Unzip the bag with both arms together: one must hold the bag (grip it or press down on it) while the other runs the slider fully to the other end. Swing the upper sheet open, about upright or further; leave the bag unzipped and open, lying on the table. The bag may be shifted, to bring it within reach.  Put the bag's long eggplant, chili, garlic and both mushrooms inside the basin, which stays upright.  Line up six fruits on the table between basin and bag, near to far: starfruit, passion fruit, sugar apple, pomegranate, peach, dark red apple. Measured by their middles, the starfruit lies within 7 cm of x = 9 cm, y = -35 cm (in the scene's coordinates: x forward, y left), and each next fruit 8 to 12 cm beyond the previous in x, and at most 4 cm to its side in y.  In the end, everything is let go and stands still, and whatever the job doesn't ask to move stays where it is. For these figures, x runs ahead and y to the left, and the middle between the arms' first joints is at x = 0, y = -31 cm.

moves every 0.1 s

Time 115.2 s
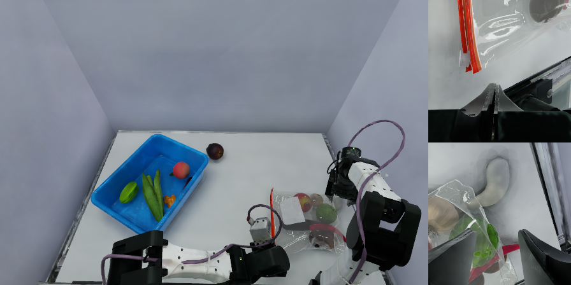C549 R617699347532593517587478456050 L552701296559566546578438489003

R503500489495499499500
R503500490496500499500
R502500490496500499500
R502500490496500499500
R501500490496500499500
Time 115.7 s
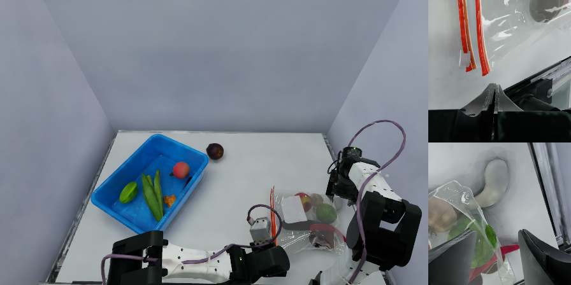C549 R618699347532593517587477457050 L552701296559566546578438489003

R501501490496500499500
R500501490496500499500
R500500490496501499500
R500501490496501500500
R500500490496501500500
R503497493497501501500
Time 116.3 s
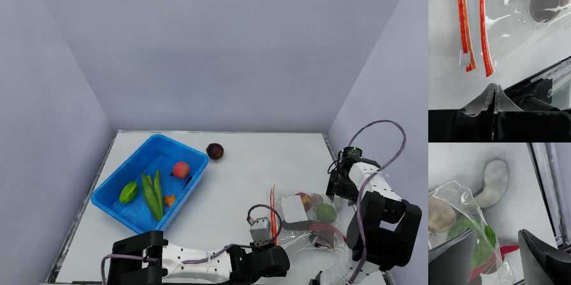C549 R618699347533593517587477457050 L552701296559566546578438489003

R506493497498500502500
R507495498501499505500
R506497502505498509500
R503500505509497512500
R500502509512496513500
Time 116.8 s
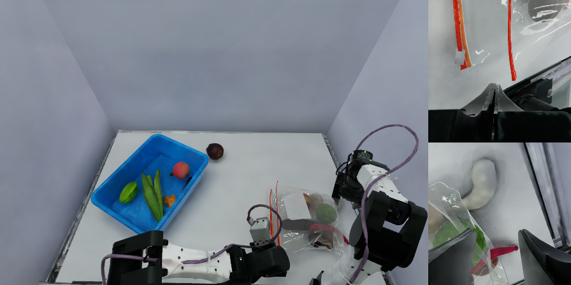C549 R622701344526595517588484455050 L552701296559566546578438489003

R499502513515495513500
R499500518517495513500
R501508525515495509500
R501514529513495505500
R500517529510496502500
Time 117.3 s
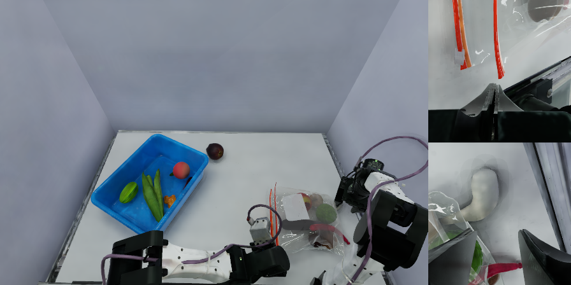C549 R624709345515595526589498455050 L552701296559566546578438489003

R500516527508496501500
R501508526508497500500
R502503526508497499500
R501506525507498500500
R501509523506498500500
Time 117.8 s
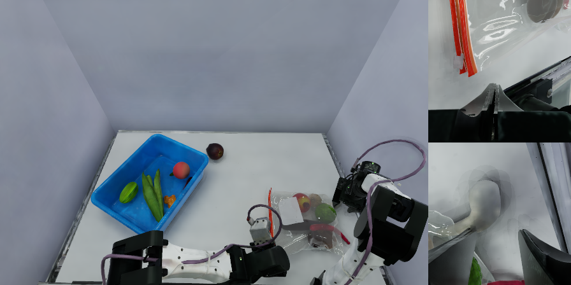C549 R625713348514595528590500456049 L552701296559566546578438489003

R501511522505498500500
R500514520505498500500
R500516519504498500500
R500519517503499500500
R499519514
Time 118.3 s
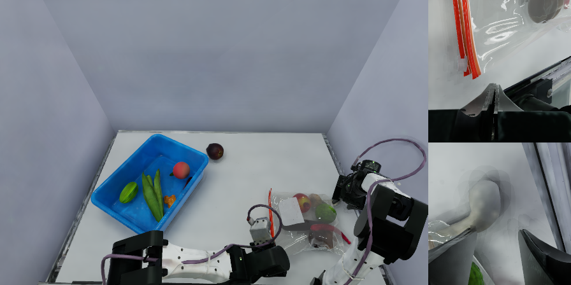C549 R626713351514593533590502457049 L552701296559566546578438489003

R498519511
R498519509
R497519507
R497519506498499501460
R496519505498499501460
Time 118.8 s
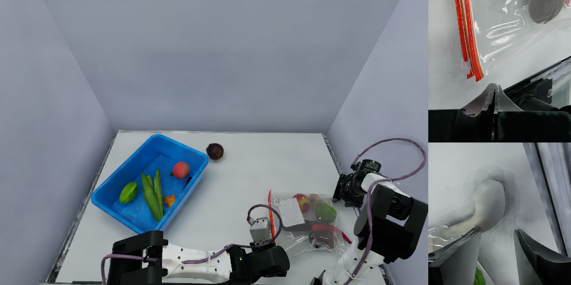C549 R625713354512592537591505458026 L552701296559566546578438489003

R498519503497500500461
R501517496494501498488
R502516495494501498495
R499503500
hold
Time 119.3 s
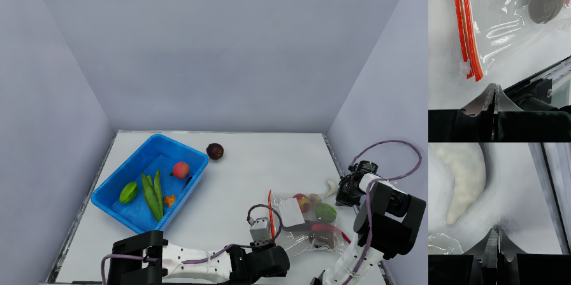C549 R625716354512593535591504458000 L552701296559566546578438489003

hold
hold
hold
R499502500
R499502500
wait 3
R499502500
R499502500
hold
hold
R499492501498500498520
R499482502498500498520
R499473506498500498540
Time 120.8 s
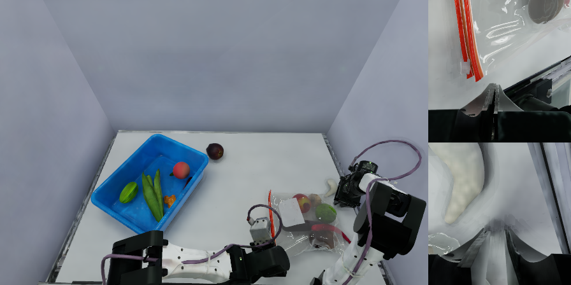C549 R625716353512594533590503457022 L552701296559566546578438489003

R498464511499499499540
R497460524503498498532
R495462533506497498513
R492469536506496498500
R489474538505496499500
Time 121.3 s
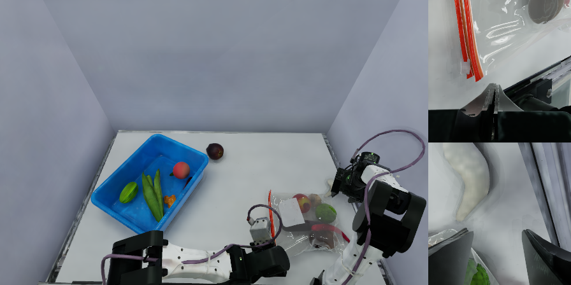C549 R626710358513594532591501459057 L552701296559566546578438489003

R492488535505497499500
R496497530505499499500
R498500523505500499500
R501499524506500499500
R501495526507500498500
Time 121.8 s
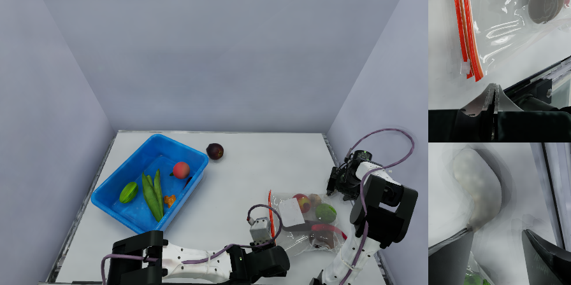C549 R625714361511595530592501461058 L552701296559566546578438489003

R501494527508500498500
R502497527508500498500
R501497525507500498500
R500500524506500498500
R500503523506500499500
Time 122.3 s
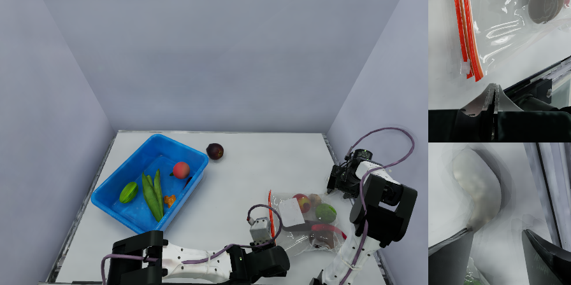C549 R626714364512594532592501461058 L552701296559566546578438489003

R499505522505500499500
R499508521504500499500
R498508519504500499500
R497508517503500499500
R496508514
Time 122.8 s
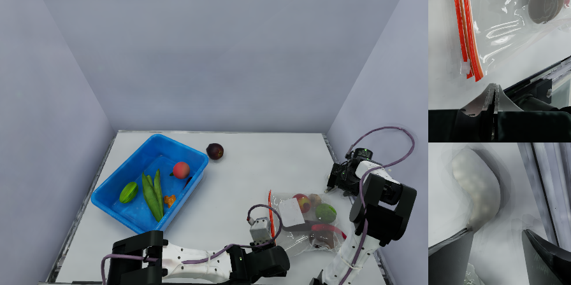C549 R627714367513593535592502460058 L552701296559566546578438489003

R496508513
R495508512501499500460
R495508512501499500460
R497508510500499499460
R497502509501500499480
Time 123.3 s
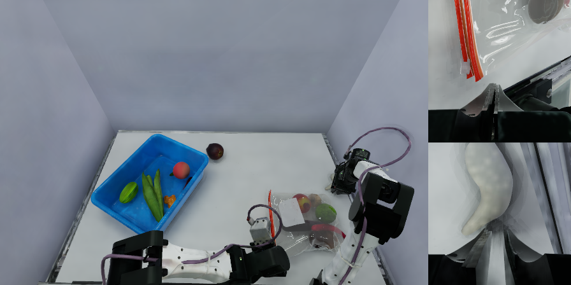C549 R627716368514593535592501460015 L552701296559566546578438489003

R496500509502499500486
R494500509502499502500
R493500509502499502500
R493500509502499502500
R493500509502499502500
R493500509502499502500
R493500509502499502500
R493500509502499502500
R492500509502498503500
R492500509503498503500
R492500509503498503500
R493500509502499502500
R493500509502499502500
R493500509502499502500
R493500509502499502500
R494488506502499502520
R496477504502499502520
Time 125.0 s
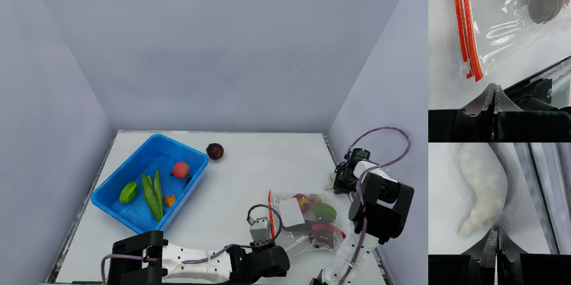C549 R628716367516593534592499460010 L552701296559566546578438489003

R498467504502498502540
R499457505502497502536
R501456514502491502528
R502459520501486502510
R502469523499482503500
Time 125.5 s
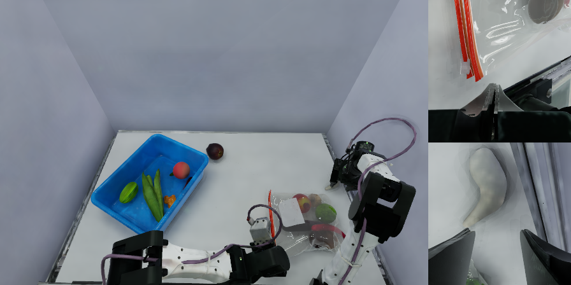C549 R630709370513594533594498466053 L552701296559566546578438489003

R500481520497480504500
R497486517495480504500
R495484516496480504500
R495480517497481504500
R494478517498482503500
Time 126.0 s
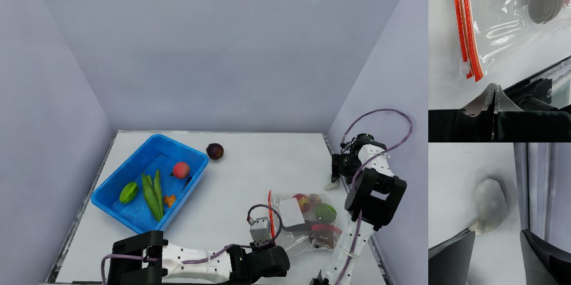C549 R633710377505596527599499485054 L552701296559566546578438489003

R492482515499484504500
R490486513499486504500
R489487509499489504500
R489487508501492503500
R489487507502494503500
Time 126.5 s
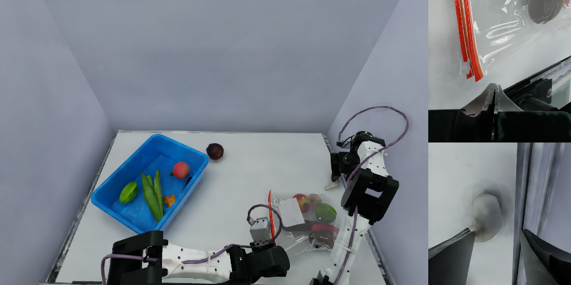C549 R634713379501598522600500496054 L552701296559566546578438489003

R489486508504496502500
R490488510505497502500
R490490511505497502500
R490490511505497502500
R490490510505497502500
R490490510504497502500
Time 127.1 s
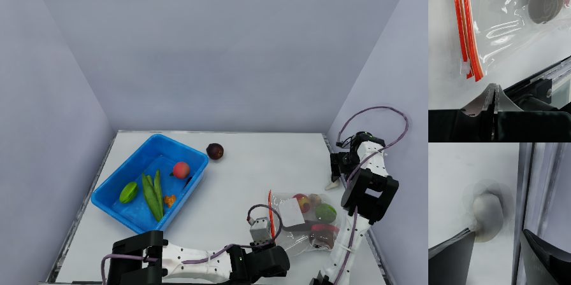C549 R634713379500598522600500497054 L552701296559566546578438489003

R490490510504497502500
R490489509504497502500
R490489509504497502500
R491489509504497502500
R493489508504498501500
R497490506503499500500
R501490504
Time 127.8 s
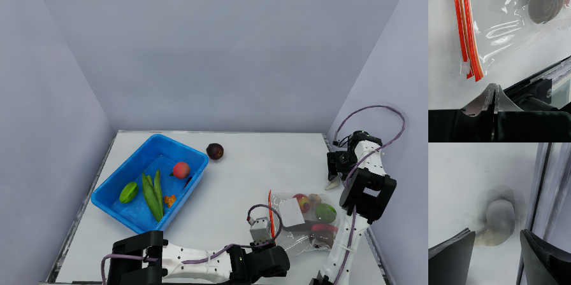C549 R631713381497597524600503500054 L552701296559566546578438489003

R503490503
R503492501
R501495499
R501497498
R500497498
R501497498
R500497498
R500497498
R500497499
R500497499
R500497499
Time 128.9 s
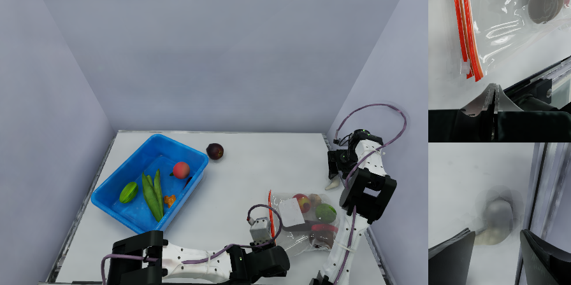C549 R631711382498597525600502500054 L552701296559566546578438489003

R500497499
R501497499
R501498499
hold
hold
hold
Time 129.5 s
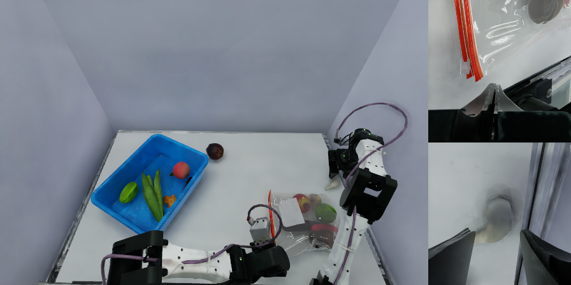C549 R631710382498597526600502500054 L552701296559566546578438489003

R500502499
R500502499
hold
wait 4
R500506501
R500510500
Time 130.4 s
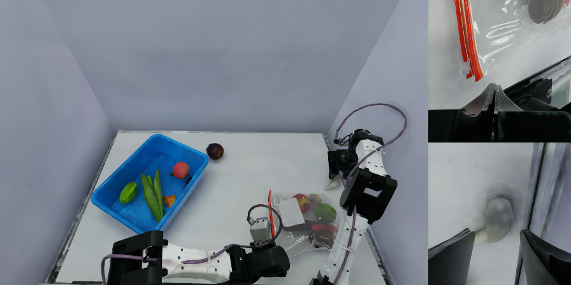C549 R631711381498597524600502500054 L552701296559566546578438489003

R501513501
R502512504
R503508508503500499500
R503507508503500499500
R502509507
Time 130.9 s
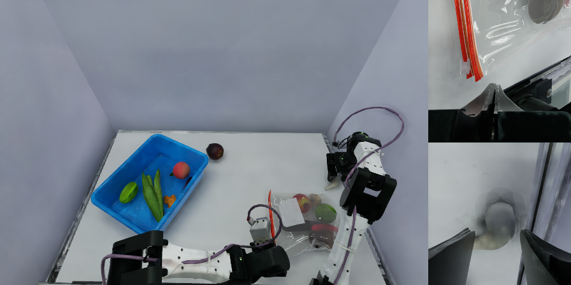C549 R631714381498597524600502500054 L552701296559566546578438489003

R502511507
R501511506
R501510505
R501511504
R501510503500501501474
